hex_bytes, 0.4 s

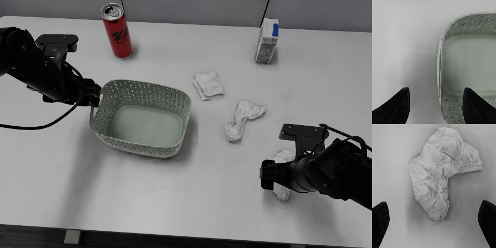R 212 610 181, 2 97 22, 100 0 -10, 83. L -216 546 332, 20 96 20, 97 -16 -20, 50. Camera 678, 0 89 45, 100 0 0

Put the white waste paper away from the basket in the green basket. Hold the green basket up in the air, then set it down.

7DF7CAA0E8008008002A38298619C48078087E680E
